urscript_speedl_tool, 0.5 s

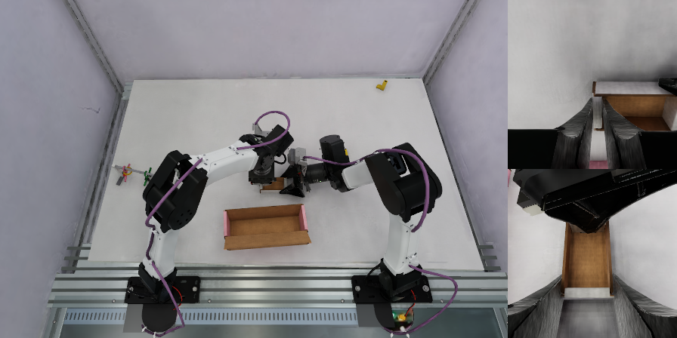R 53 928 477, -95 31 1, 1 0 100, 45. L -12 924 486, -2 93 37, 100 3 -1, 8. Camera 946, -3 87 50, 100 4 0

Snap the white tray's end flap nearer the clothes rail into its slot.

speedl(in_tool([0.001, 0.002, -0.001, 0.00, 0.00, 0.01]), a=5) # right
rq_move(141) # right
speedl(in_tool([0.000, 0.001, 0.000, 0.00, 0.00, 0.00]), a=5) # left
rq_move(255) # left
